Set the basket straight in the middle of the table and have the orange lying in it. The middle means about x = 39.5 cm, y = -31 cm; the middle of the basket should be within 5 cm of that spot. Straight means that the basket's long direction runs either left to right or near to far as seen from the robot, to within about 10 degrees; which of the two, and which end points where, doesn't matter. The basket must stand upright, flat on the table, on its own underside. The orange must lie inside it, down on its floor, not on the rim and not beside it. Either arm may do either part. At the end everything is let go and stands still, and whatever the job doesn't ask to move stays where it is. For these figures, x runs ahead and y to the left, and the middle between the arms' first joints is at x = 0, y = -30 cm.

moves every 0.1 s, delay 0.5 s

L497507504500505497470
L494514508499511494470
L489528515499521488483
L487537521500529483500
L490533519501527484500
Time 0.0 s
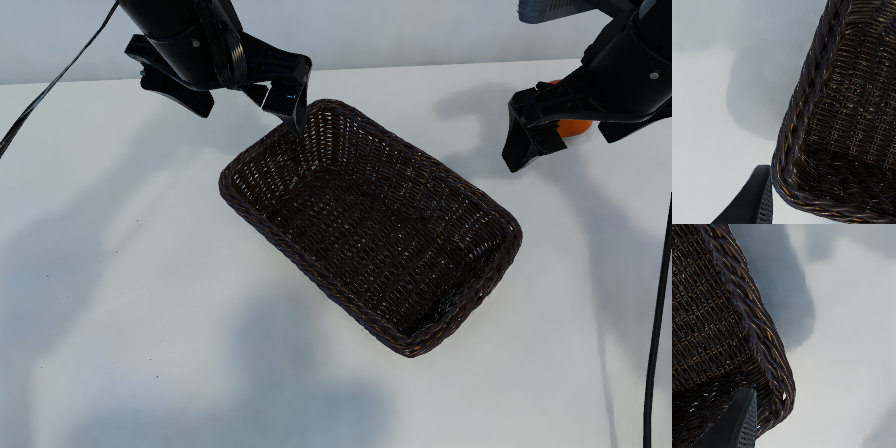C559 R551584318486598513592508538100 L481580328520597516593486465100

L494524515501521487500
L500511508502512493500
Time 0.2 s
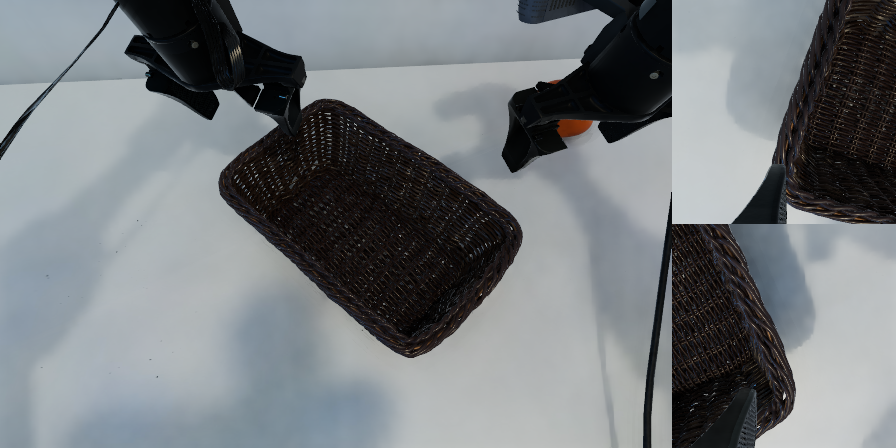C559 R551584318486598513592508538100 L480581329522597515592485463080

L504501504502506496500
L505496503502503498500
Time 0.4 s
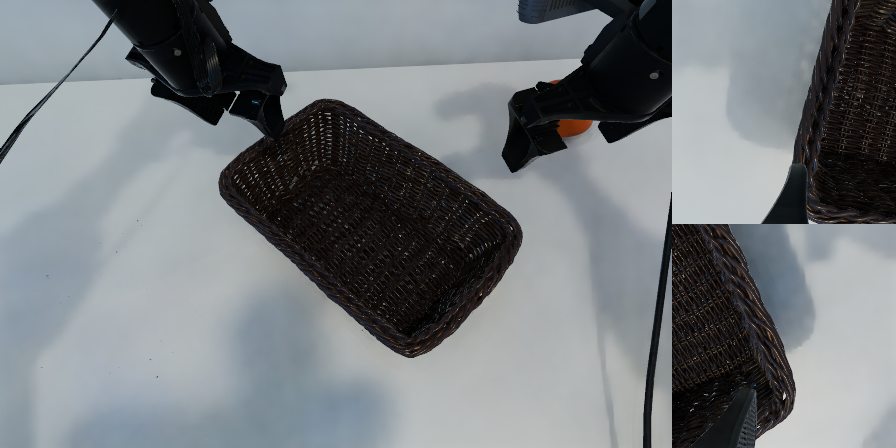C559 R551584318486598513592508538100 L478586331529595510586478453071

L504495503
L504495502
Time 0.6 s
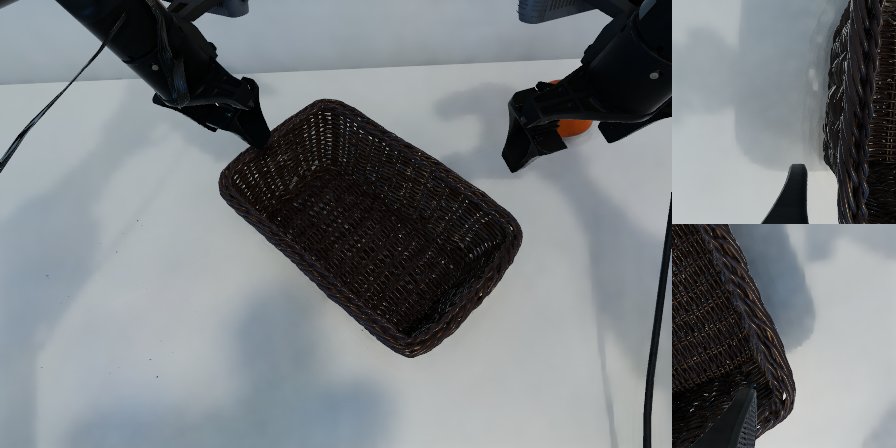C559 R551584318486598513592508538100 L474592334539592504576471442071

L504496502
L503497501
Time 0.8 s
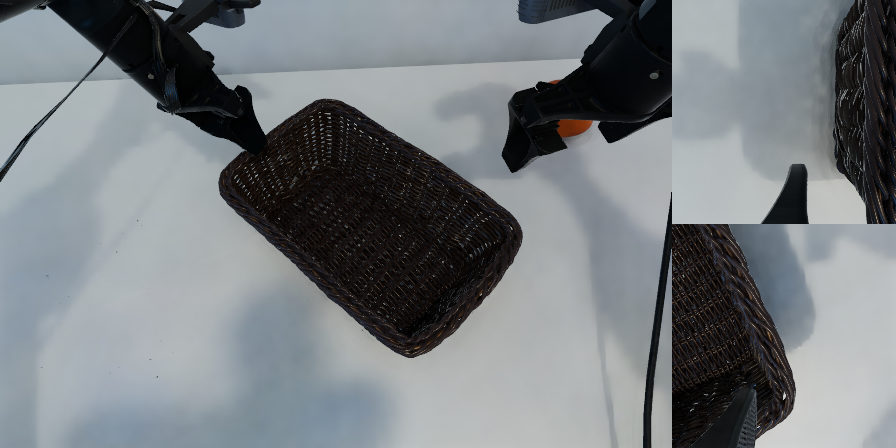C559 R551584318486598513592508538100 L474595335542591502572468438071

L502498500
hold
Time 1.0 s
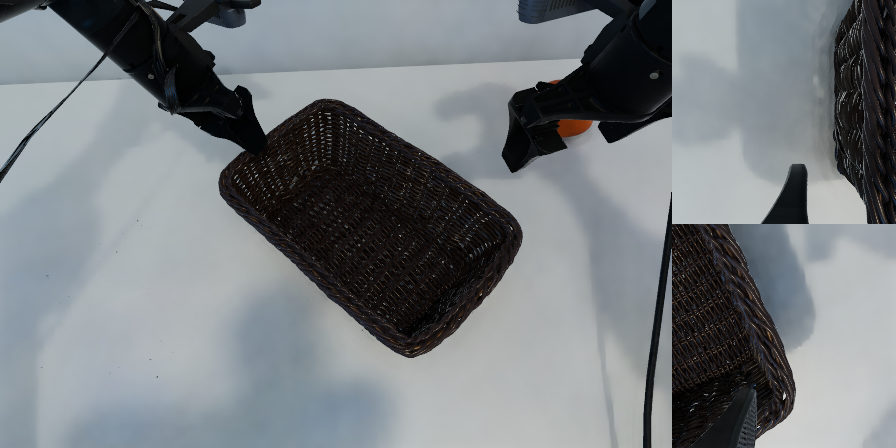C559 R551584318486598513592508538100 L474595335542591502571468437071

hold
hold
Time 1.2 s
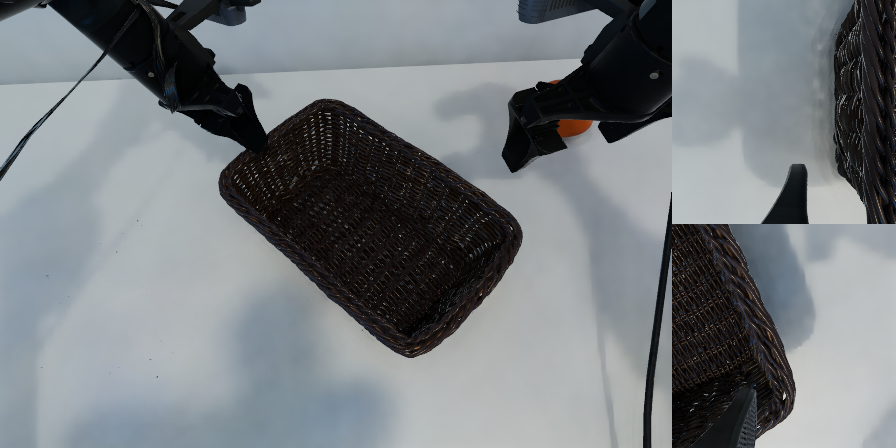C559 R551584318486598513592508538100 L474595336543590503571468437071

L509512500
L517522501
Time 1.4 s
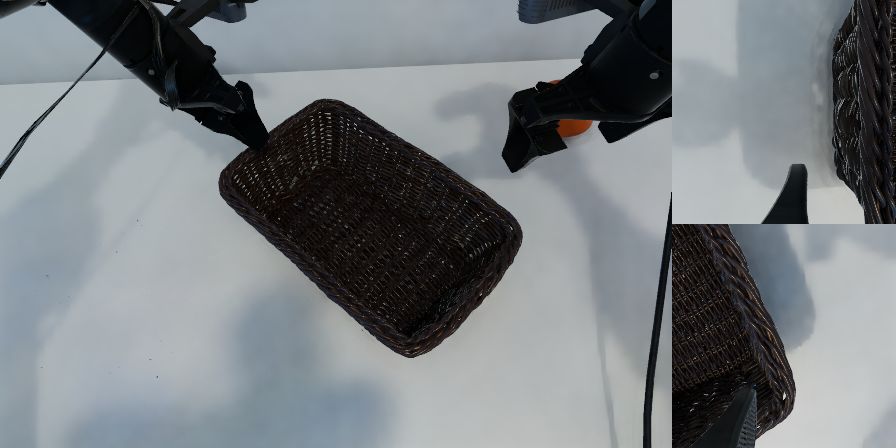C559 R551584318486598513592508538100 L475594336543590503570468436071

L521528502500500499500
L515523502
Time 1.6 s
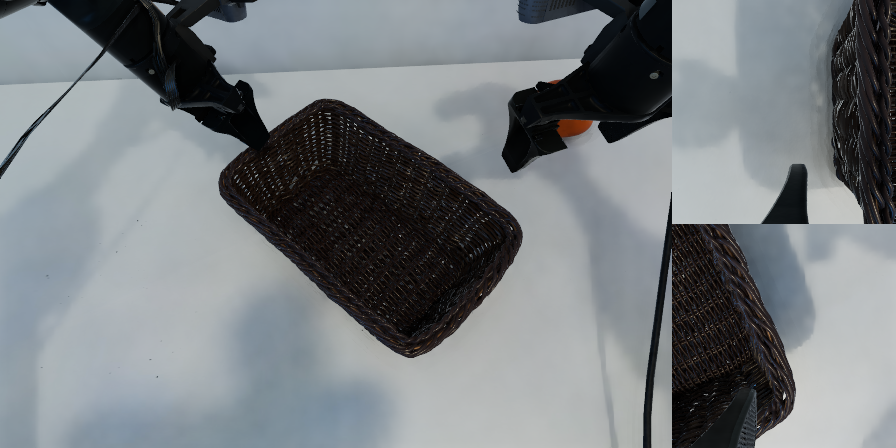C559 R551584318486598513592508538100 L475594336544590503570468436071

L510520502
L508518502
L508518502
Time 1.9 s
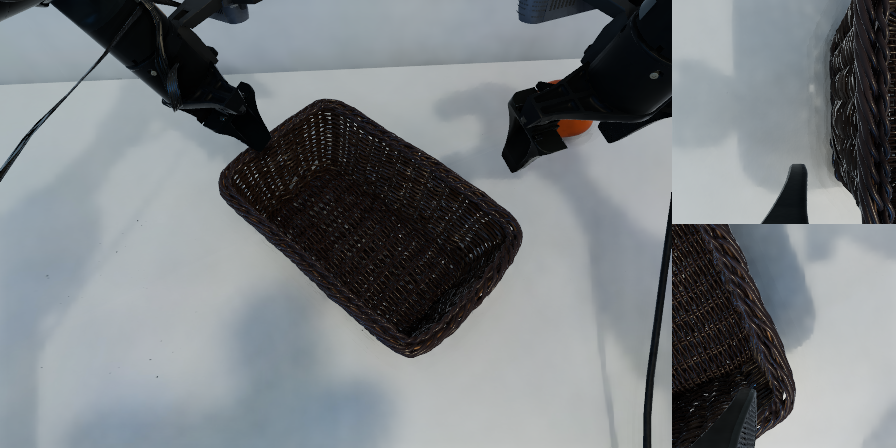C559 R551584318486598513592508538100 L476595336544590502570468436071

L507517501
L505515501
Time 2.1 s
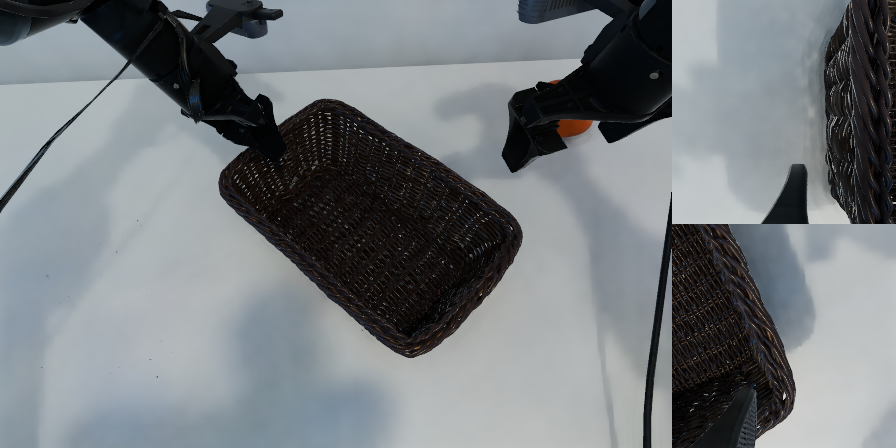C559 R551584318486598513592508538100 L480599335544590501569467435071

L504513501
L504512501
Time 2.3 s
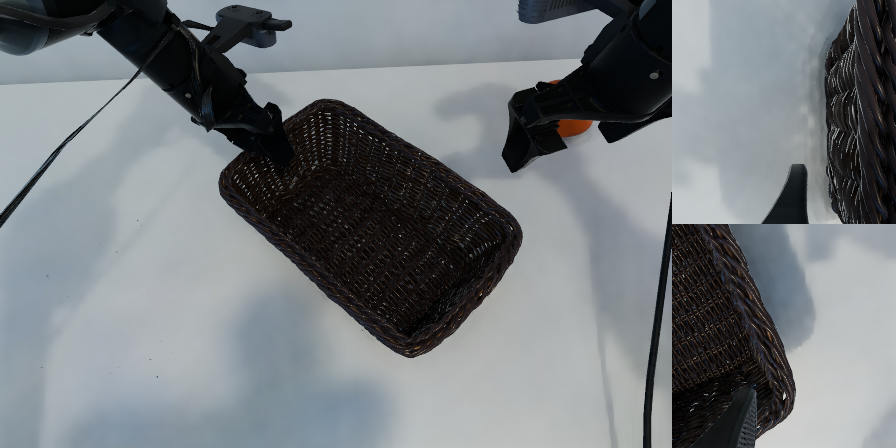C559 R551584318486598513592508538100 L481602336545590501569467436071

L504512501
L504512500
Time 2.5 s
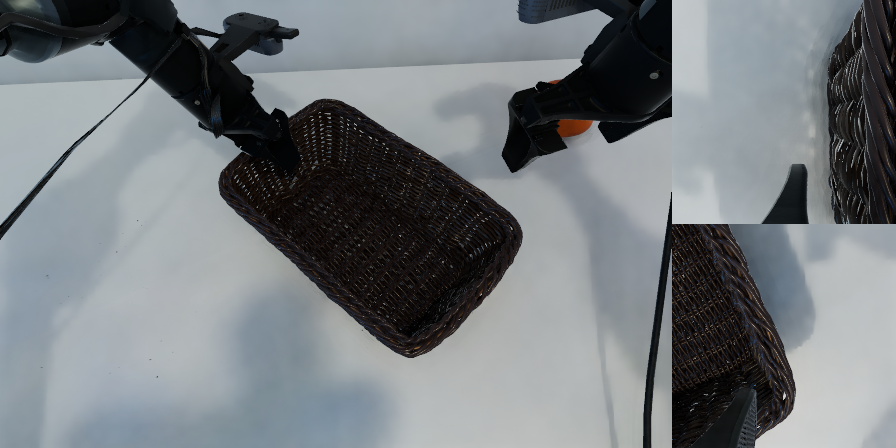C559 R551584318486598513592508538100 L482604336545590501569467436071

L503510500
L501508500
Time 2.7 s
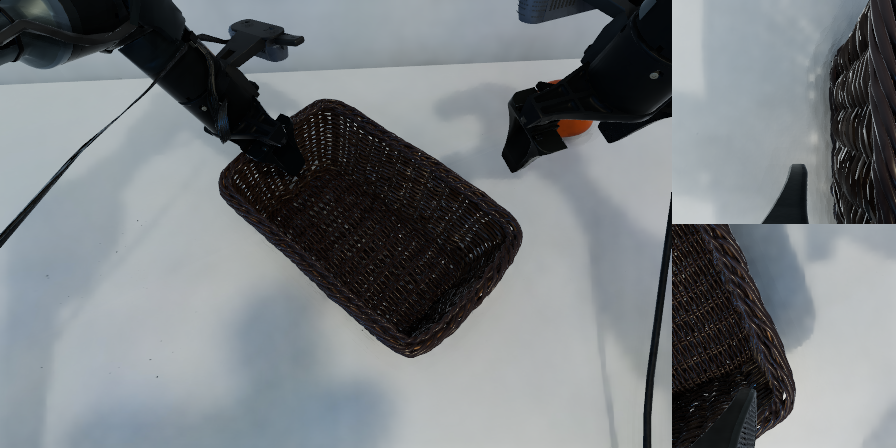C559 R551584318486598513592508538100 L483606336545590501569467436071

L500505500
L500504500
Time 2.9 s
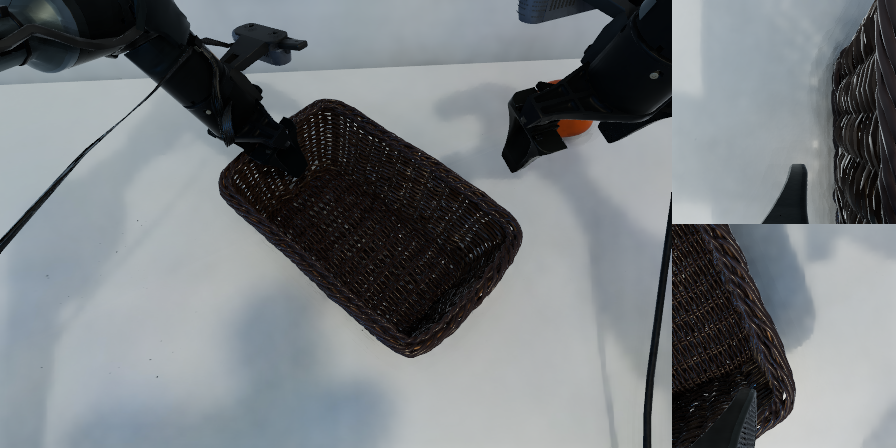C559 R551584318486598513592508538100 L484607336545589501569467436071

L500504500
L500504500
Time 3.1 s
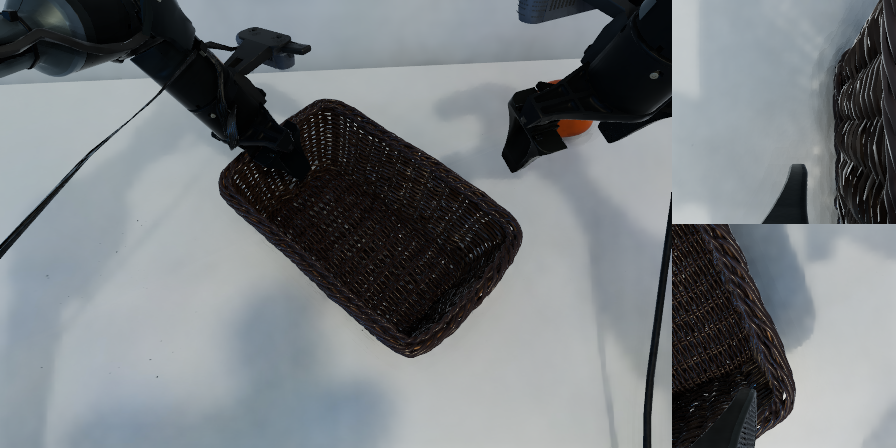C559 R551584318486598513592508538100 L485609336545589501569467436071

L499503500
hold
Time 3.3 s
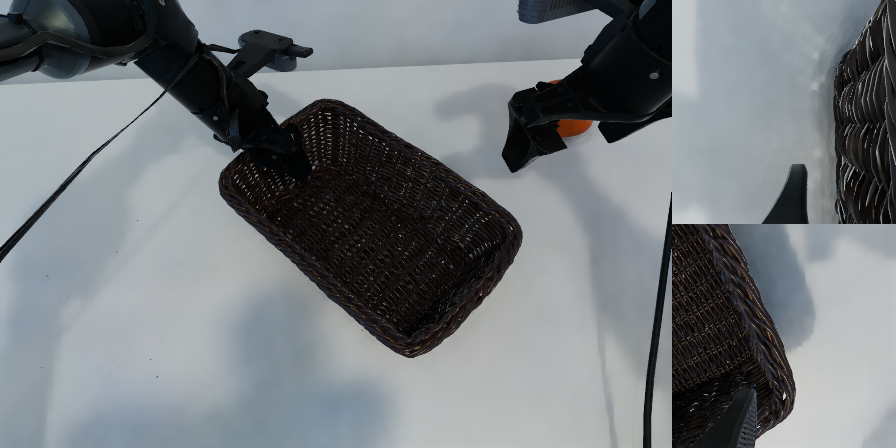C559 R551584318486598513592508538100 L485609336545589501569467436071

hold
hold
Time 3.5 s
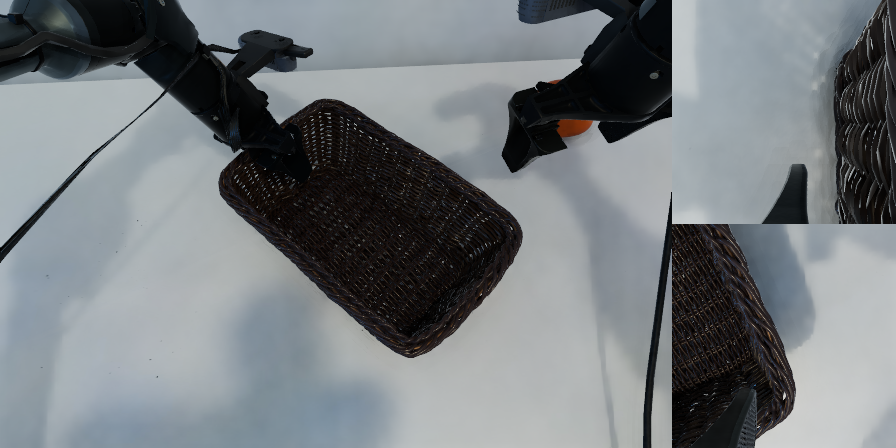C559 R551584318486598513592508538100 L485609336545589502569467436071

hold
L500500500500500500460
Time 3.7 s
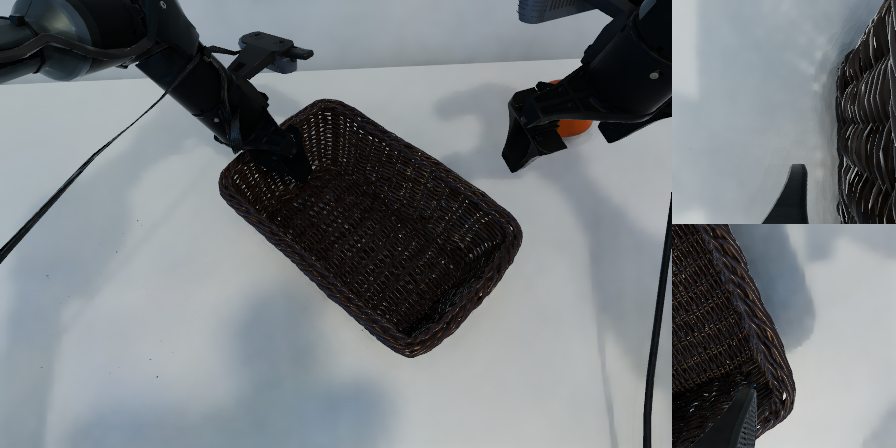C559 R551584318486598513592508538100 L485610336544590502569467436071

L500499500500500500460
L500499500500500500460
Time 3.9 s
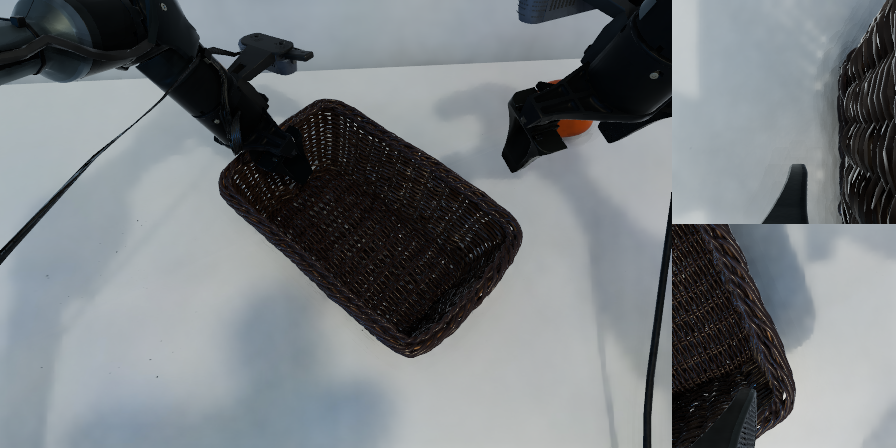C559 R551584318486598513592508538100 L485610336544590502569467436071

L500499500500500500462
L500499500500500500475
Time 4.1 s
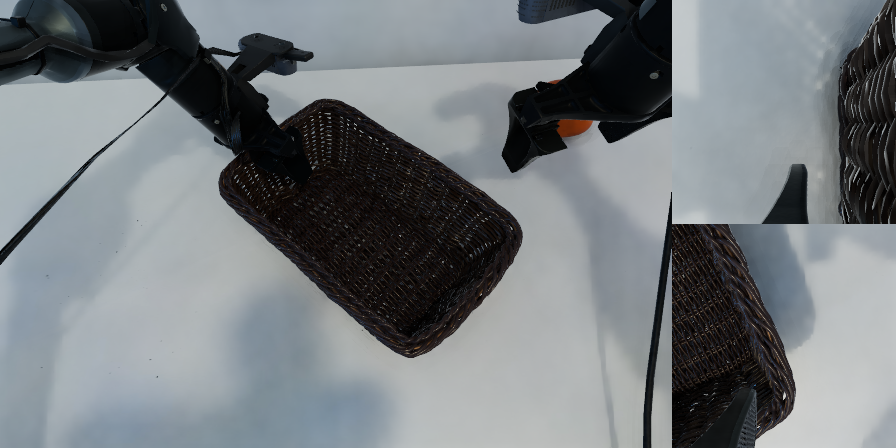C559 R551584318486598513592508538100 L485610336544590502569467436071

L500498499499500500488
L498495499499497500488
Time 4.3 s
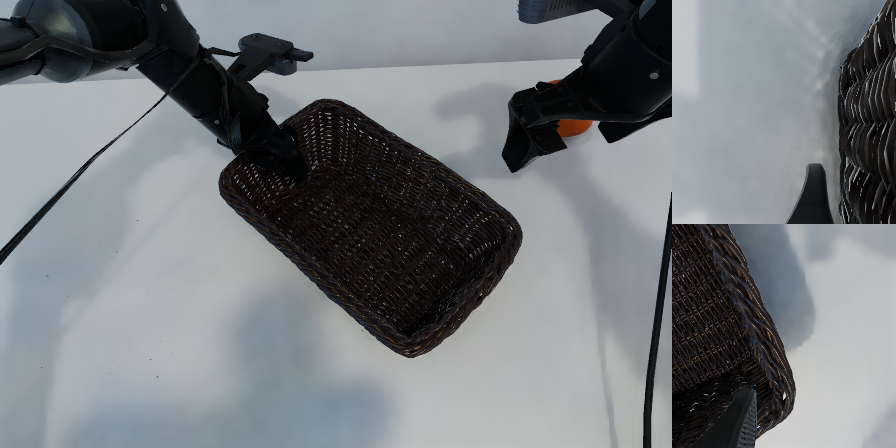C559 R551584318486598513592508538100 L485610336544590502569467436048

L496493500499495500488
L491488500499489500490
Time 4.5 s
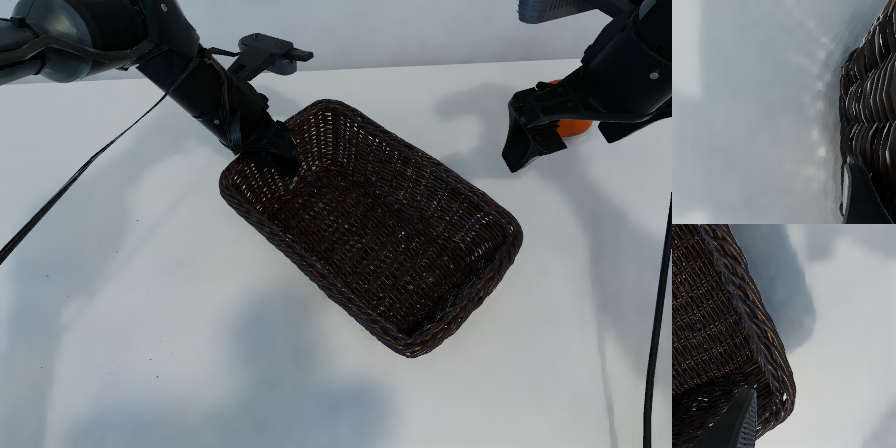C559 R551584318486598513592508538100 L485610336544590502570467436019

L487484500500483500490
L483484501500477500490
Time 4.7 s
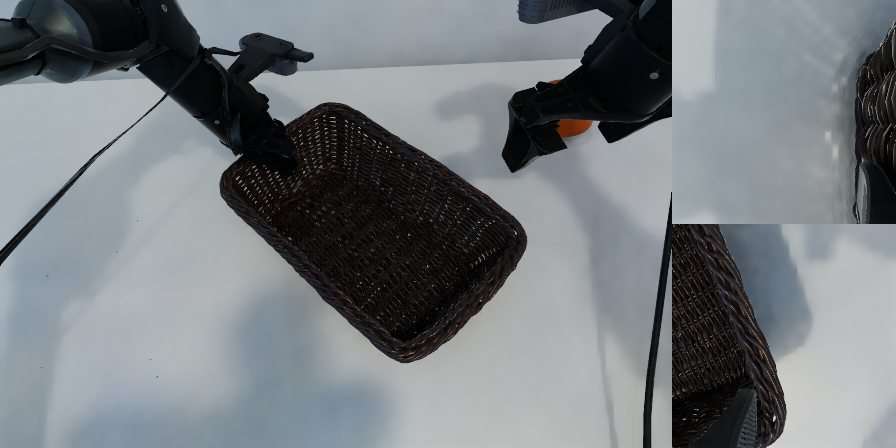C559 R551584318486598513592508538100 L485611337544590503569468435013

L482485504502473499490
L482487505503471499490
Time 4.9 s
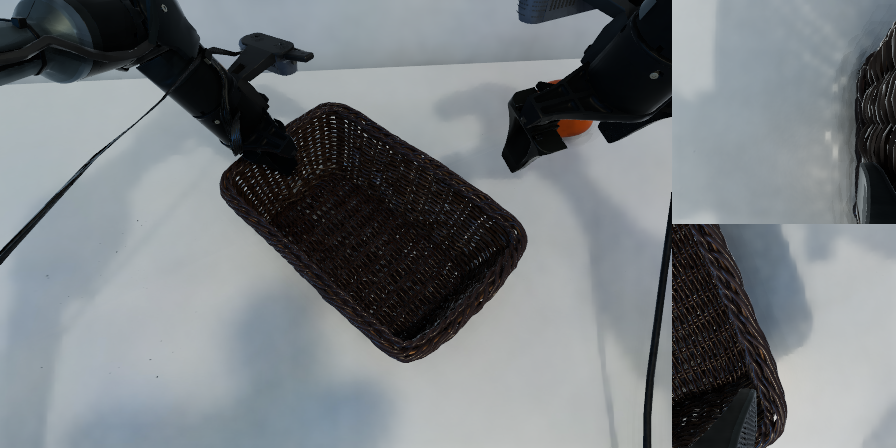C559 R551584318486598513592508538100 L485610337544590503569468436013

L483489505503470499490
L485490504503471499490
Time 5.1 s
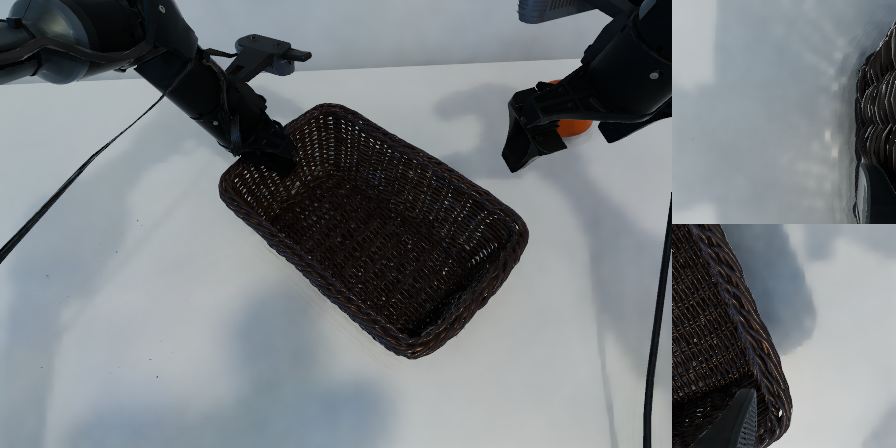C559 R551584318486598513592508538100 L484610335543590503573467439013

L487490503503471498490
L492491503504474498490
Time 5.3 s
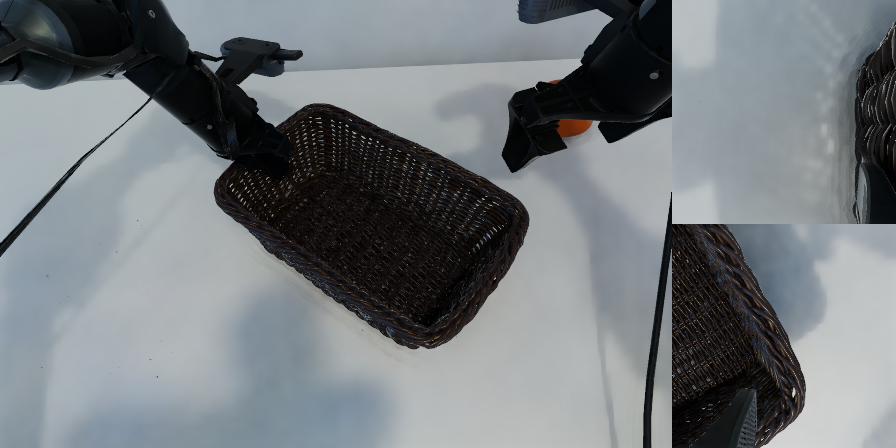C559 R551584318486598513592508538100 L482609334542591507579468448013

L495492503504477498490
L497494505505481499490
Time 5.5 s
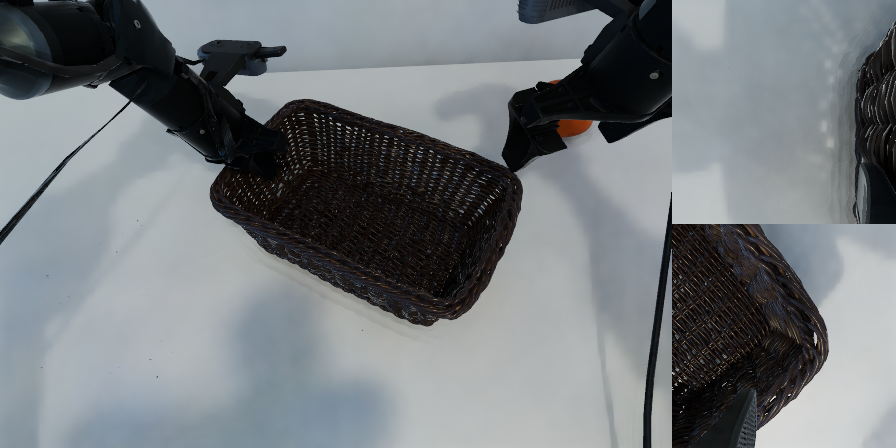C559 R551584318486598513592508538100 L478609334539591513587468461013

L498497505504484499490
L498499505504488499490
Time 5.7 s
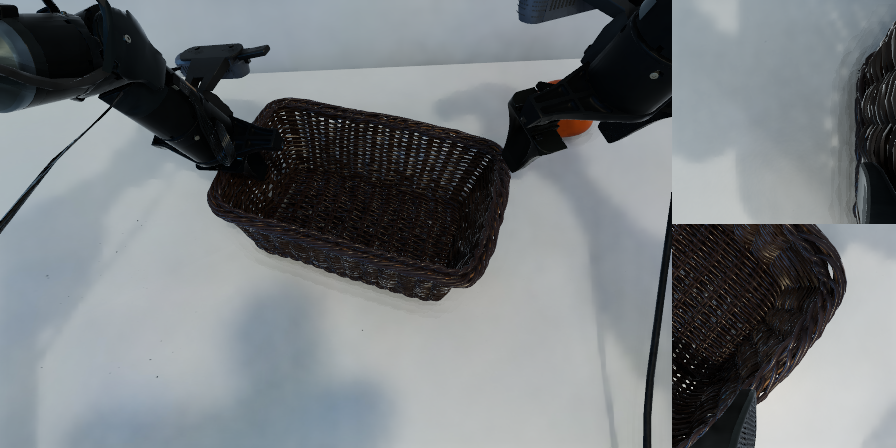C559 R551584318486598513592508538100 L475609333536592519592469476013

L498500504503491499490
L498500504503495500490
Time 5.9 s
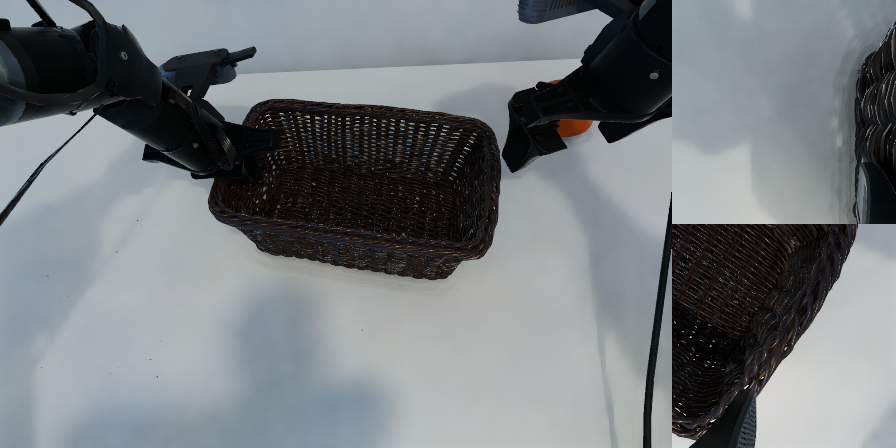C559 R551584318486598513592508538100 L474610333533592523594469489013

L498499504502497500490
L498499503
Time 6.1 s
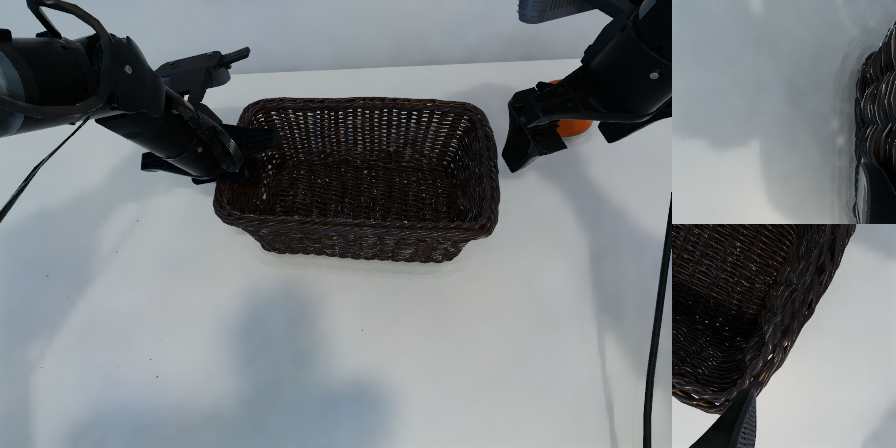C559 R551584318486598513592508538100 L473610332530591527595470497013

L498499503
L498499503
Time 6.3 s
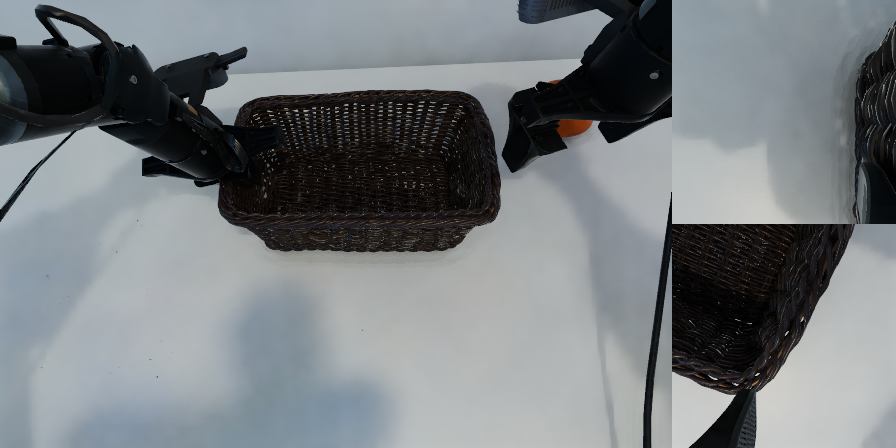C559 R551584318486598513592508538100 L473610333529591530595469503013

L498499503
L498499502
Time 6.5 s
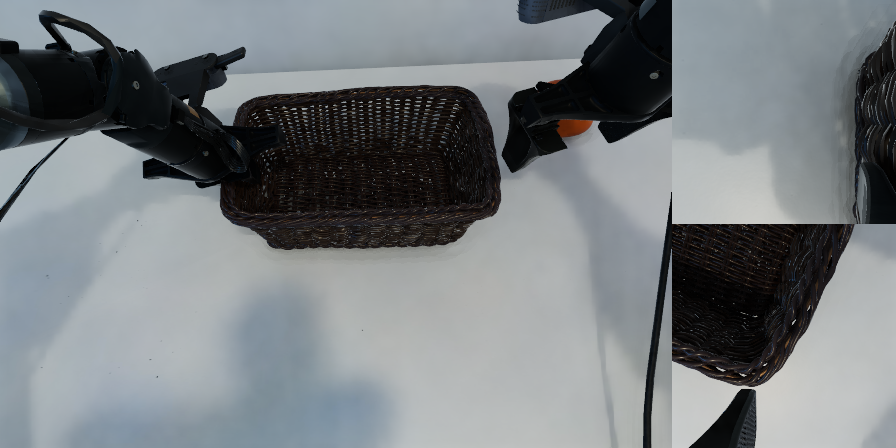C559 R551584318486598513592508538100 L473610333528591531595469504013

L498499502
L499499502
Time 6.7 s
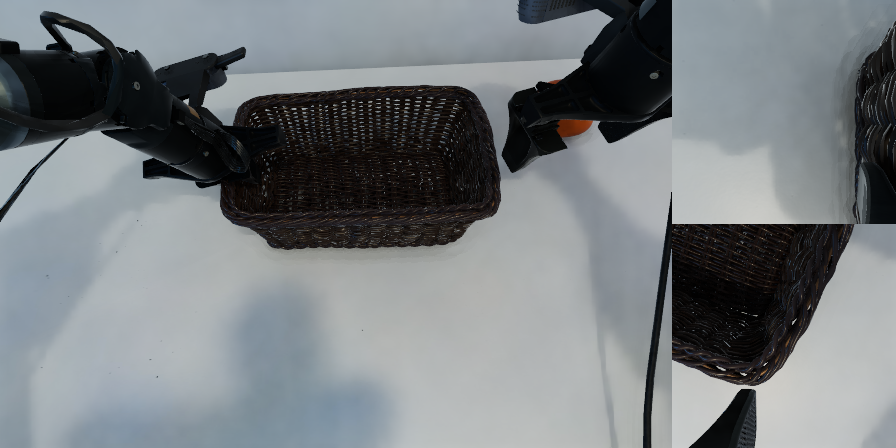C559 R551584318486598513592508538100 L473610333528591532595469504013

L499499501
hold
R504503507500499499500 L499499501500500500540
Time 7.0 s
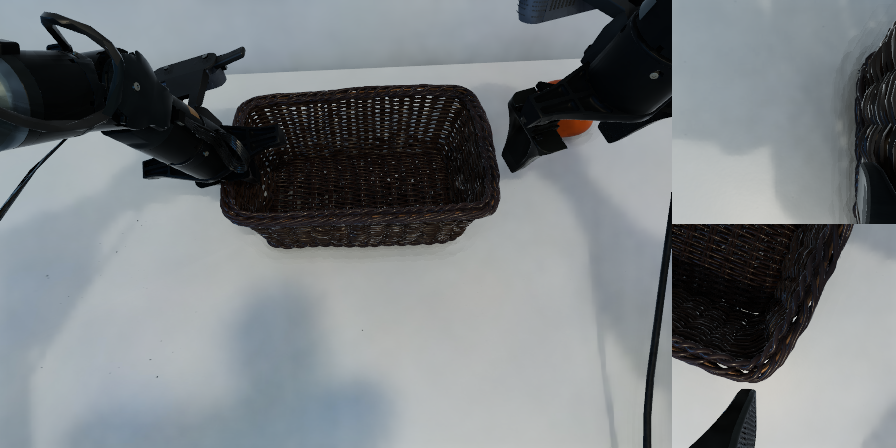C559 R551584318486598513592508538100 L473610333528591532595469505013

R509505513 L500498500500500500540
R519510530502496498500 L500498500500500500540
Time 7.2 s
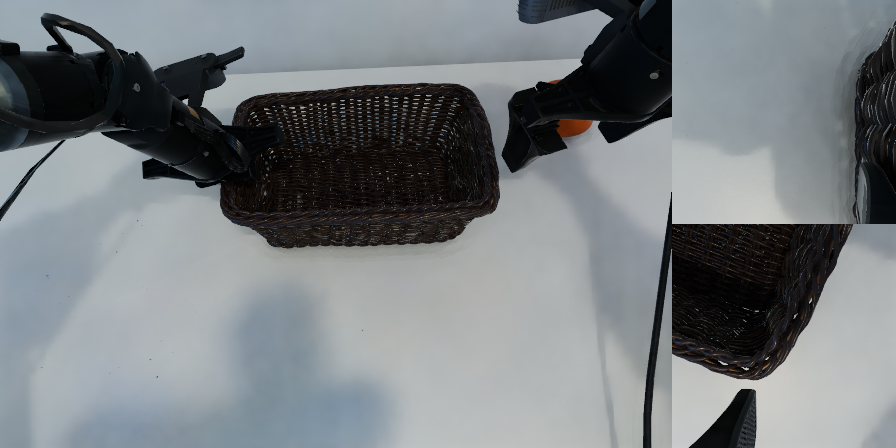C559 R551584318486598513592508538100 L473610333528591532595469505013

R529514545503494497500 L500498500500501500530
R536517556505493496500 L497490497501501500515
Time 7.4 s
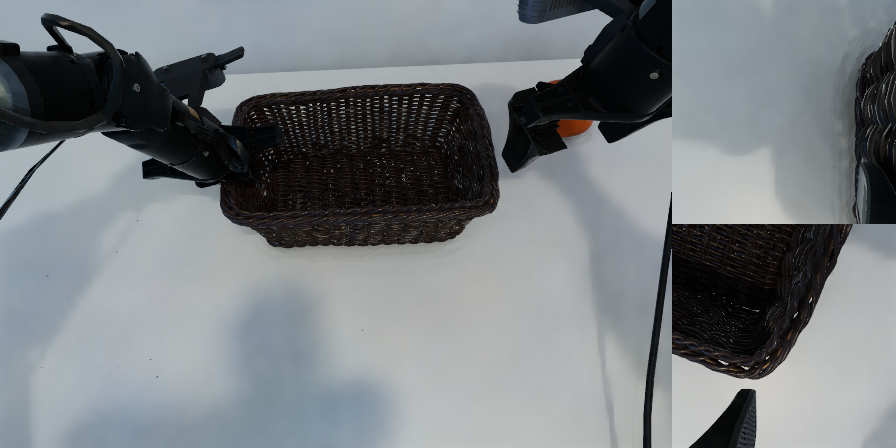C559 R551584318486598513592508538100 L473610333527590533595469505013

R539519561505492495500 L495483494501501500506
R540519563505492494500 L487465484
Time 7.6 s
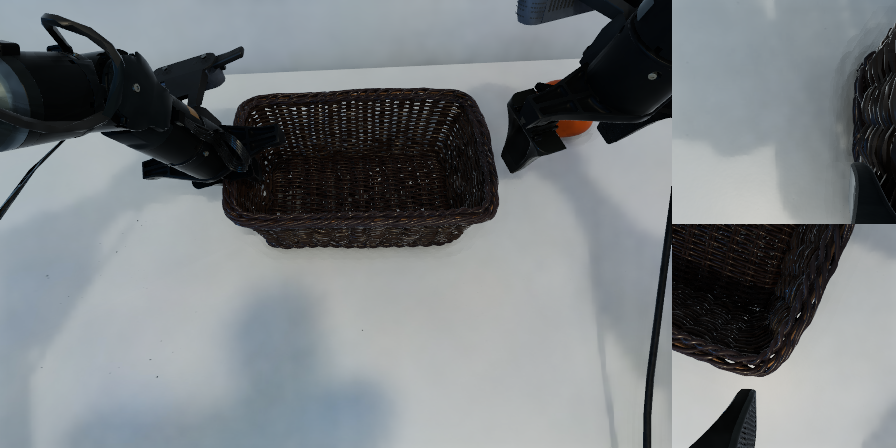C559 R551584319486598513592508538100 L473610333527590533595469506030

R541519563505491494500 L479452475
R539517556505492494500 L467454470497498501500
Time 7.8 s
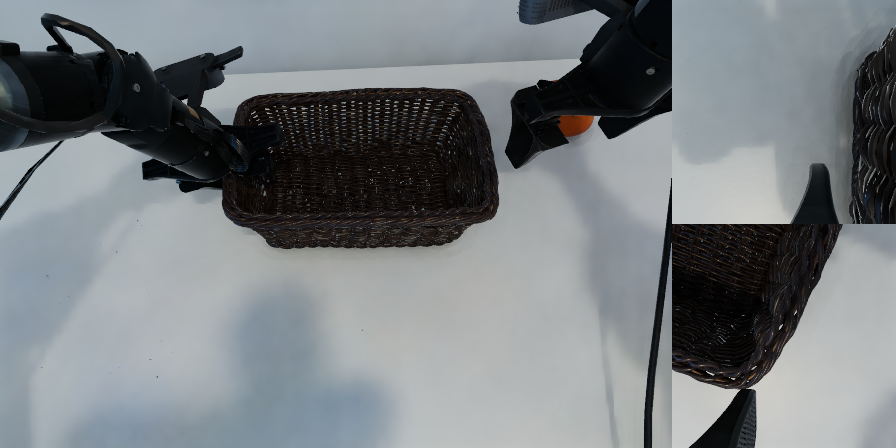C559 R554587323487598512592507539100 L473610333527590533595469506059

R536515549504492495500 L458464469497495502500
R527510535502494496500 L463482474496495502500
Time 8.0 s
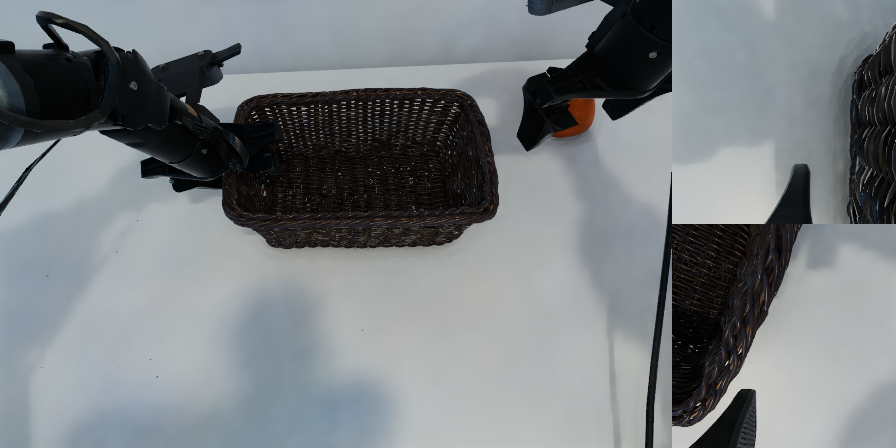C559 R560590332488598513590505543100 L473608334528590534595468506069

R520506524501496497500 L472492480496497501500
R511501511501498498500 L485499488497499501500
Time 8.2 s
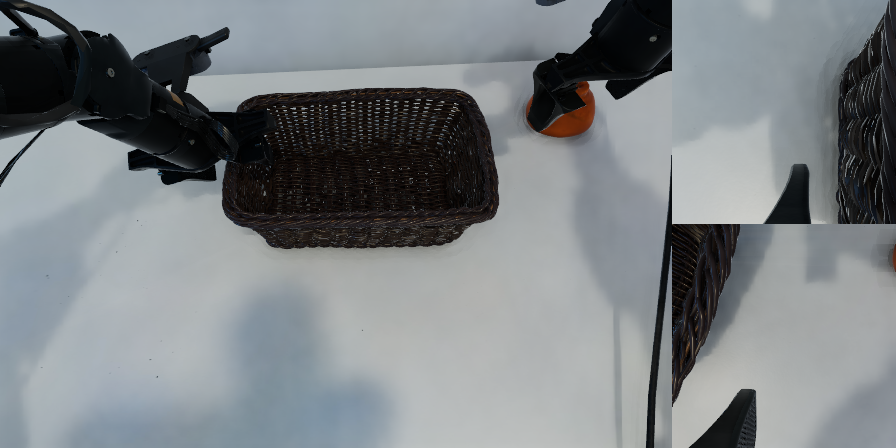C559 R566594343490598515589502546100 L471602332529589535594467506070

R507498505 L494502492
R505496502 L500503494
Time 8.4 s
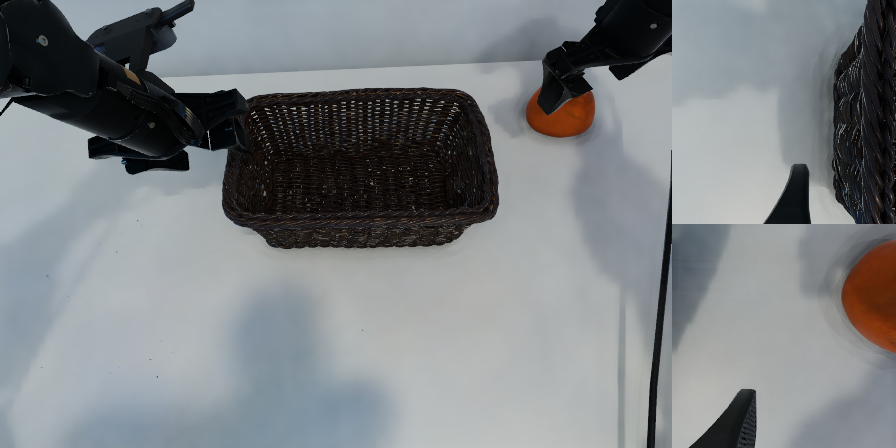C559 R571598353492598517587498550100 L465592328528589537594467507070

R504496502 L500503495
R504496502 L501503495
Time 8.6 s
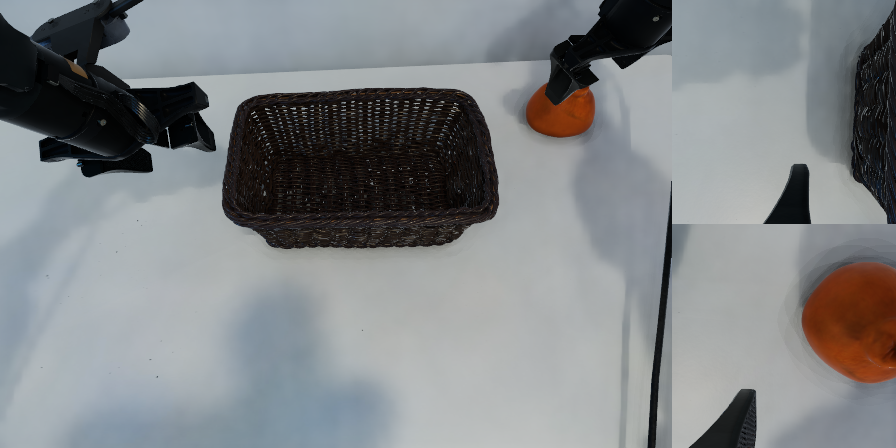C559 R575601359493598518585496553100 L459589325526589537594468511070

R504496502 L501503495
R504496502 L501502496
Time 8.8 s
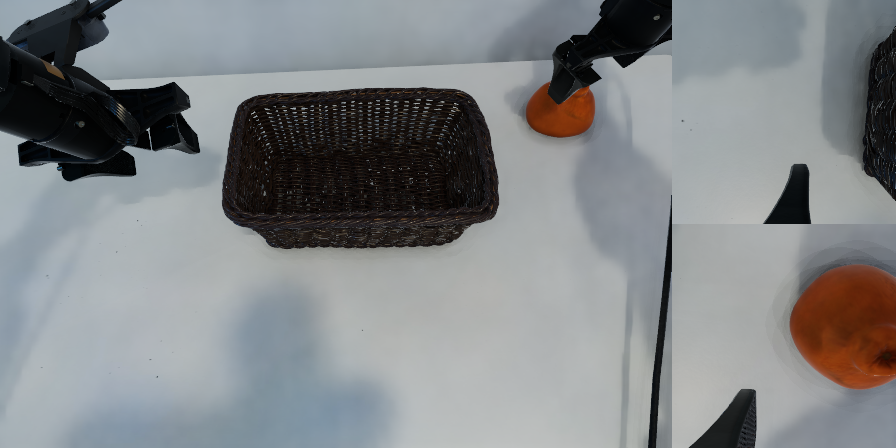C559 R577602360493598517585496553100 L456588324525589537594468513070

R503497501 L500501497
R501498501
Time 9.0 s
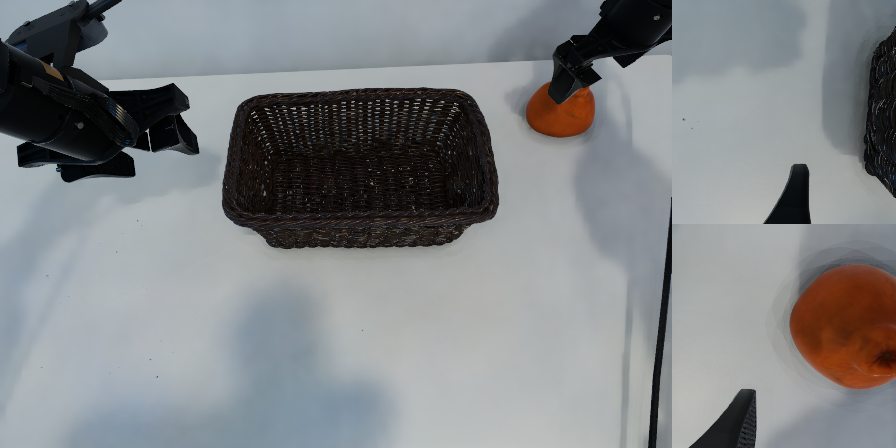C559 R577602360493598517584496554100 L456588324525590537594468513070

hold
hold
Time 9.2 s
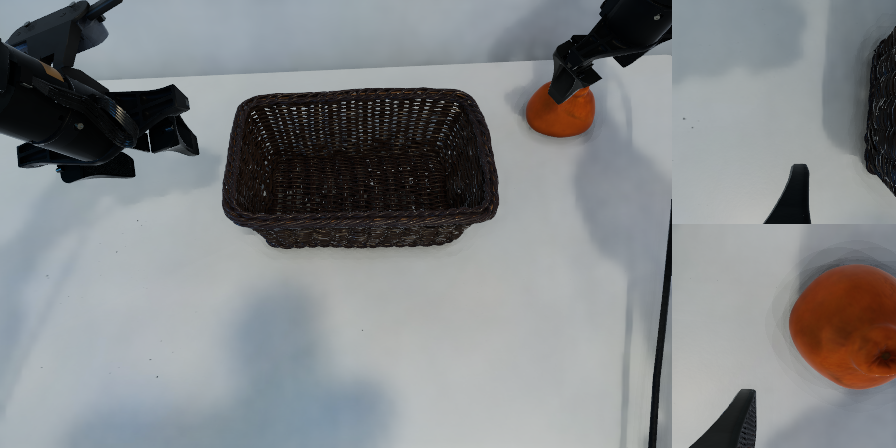C559 R577601360494598518584496554100 L456588323525590536594469513070

hold
hold
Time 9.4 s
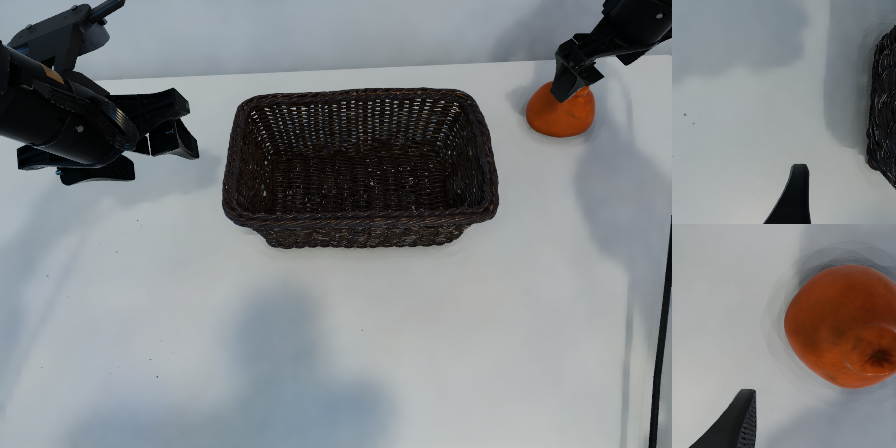C559 R577601360494598518584495554100 L456589323525590535594469512070

R501513506498499500500
R503526513496499500500
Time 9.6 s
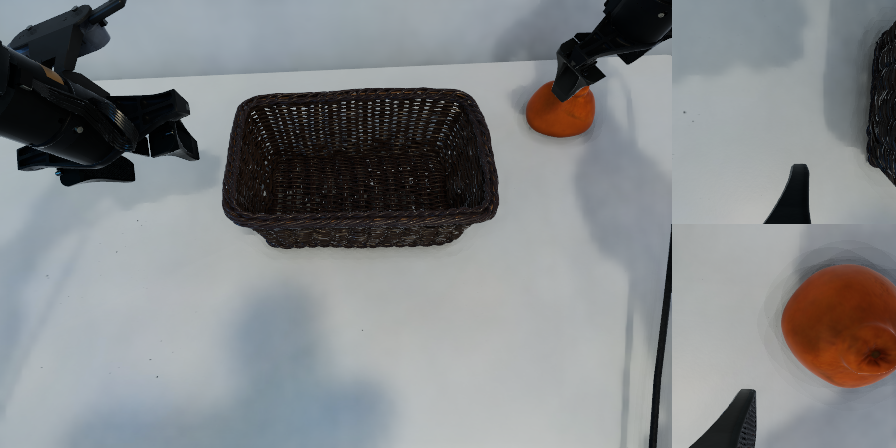C559 R578601360494598518584495554100 L456589322525590535594469512070

R504536515495500500500
R503531509495500500500
R502527504495500500500
R500523502496500500500
R499522501496500500500
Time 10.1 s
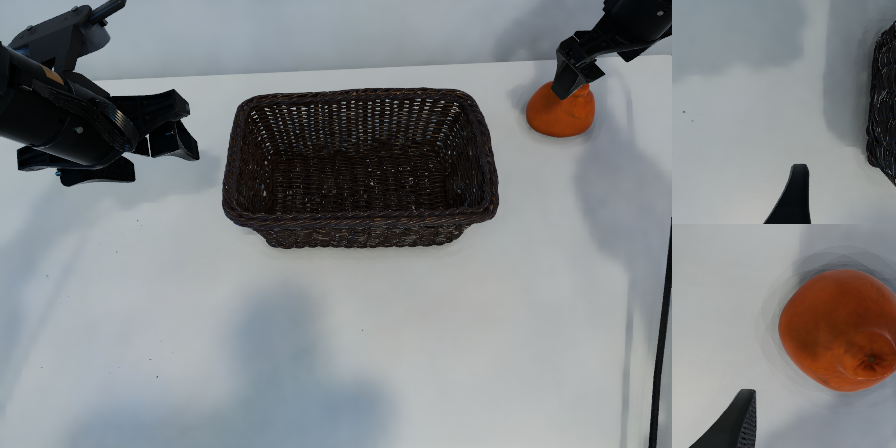C559 R578602362494598519584495554100 L456589322525590535594469512070

R499521500496500500500
R499518500497500500500
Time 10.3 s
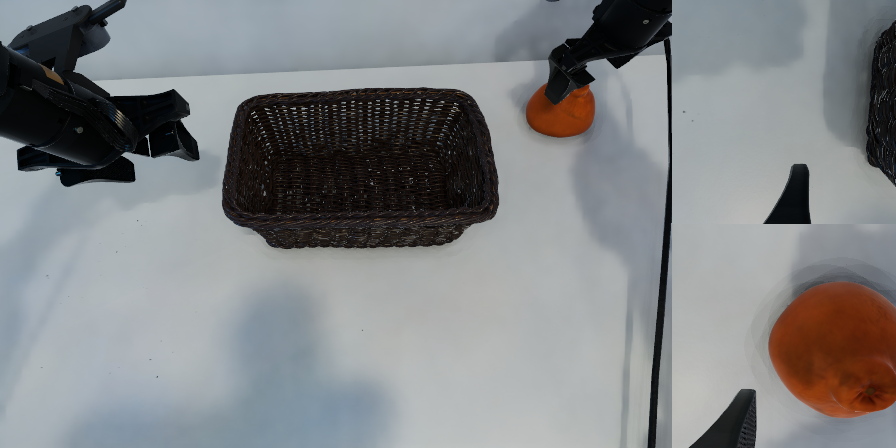C559 R578608364494599516584496554100 L456589322525590535594469512070

R499515500
R498513500498500500500
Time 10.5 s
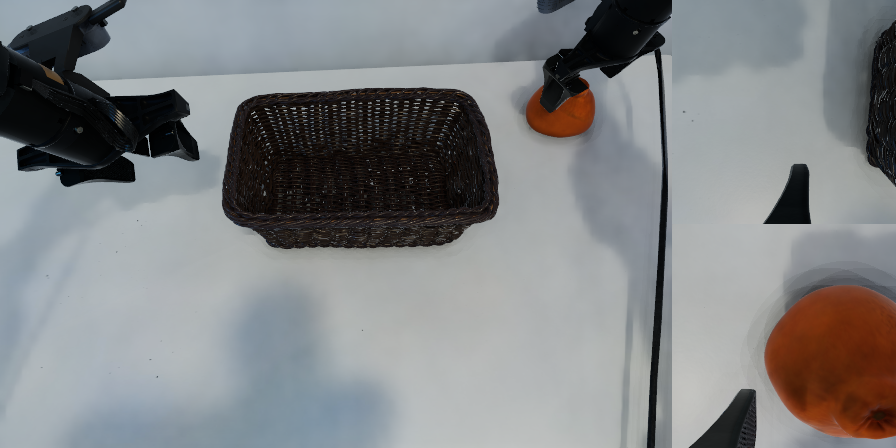C559 R578612365494599514584497554100 L456589322525590535594469512070

R498512500
R498512500497500500500
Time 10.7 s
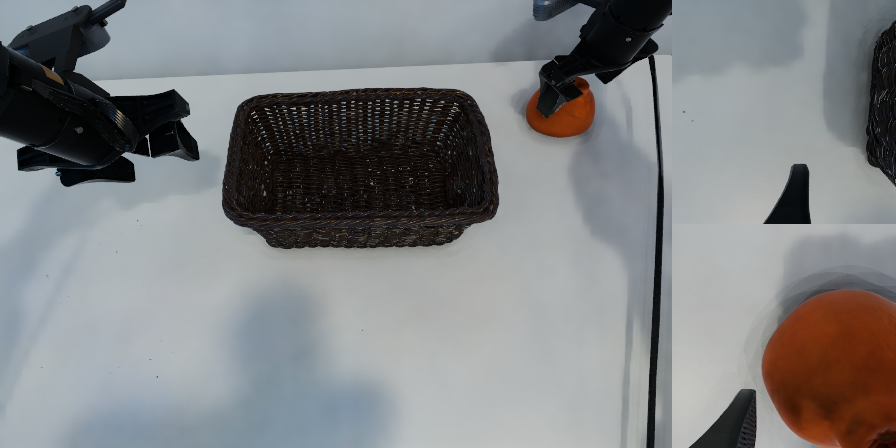C559 R579615366494599513584498555100 L456589322525590535594469512070

R498512500
R497509499
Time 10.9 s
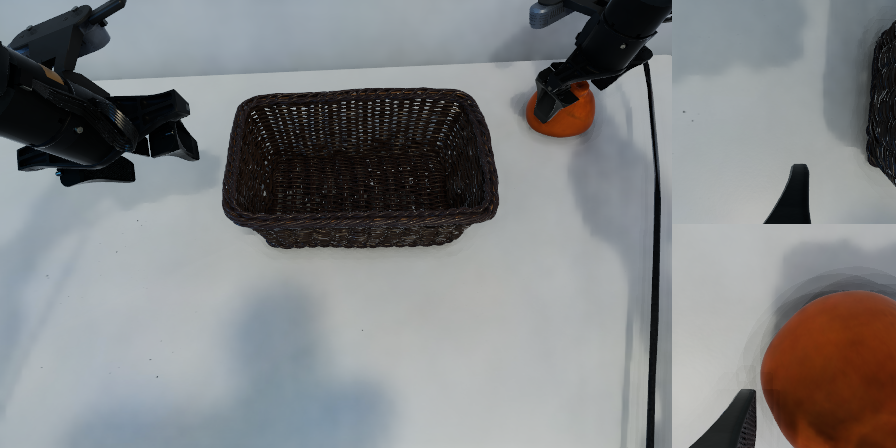C559 R579617366494599511584499555100 L456589322525590535594469512070

R497506497
R498504498
